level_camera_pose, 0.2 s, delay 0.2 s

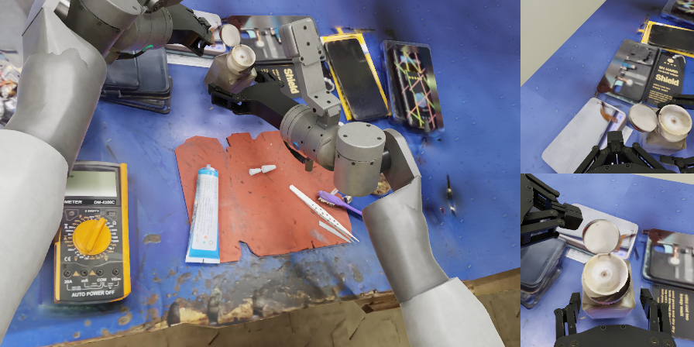R 218 669 461, -44 57 69, 84 0 54, 72. L 150 613 506, 59 57 58, 70 0 -71, 0. Camera 708, 33 85 40, 93 -36 0
R554667365456557569584500554072 L538653376559557558570500429000

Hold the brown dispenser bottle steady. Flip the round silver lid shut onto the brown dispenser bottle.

R554668366456557569584500554041 L540656378559556558570500429000
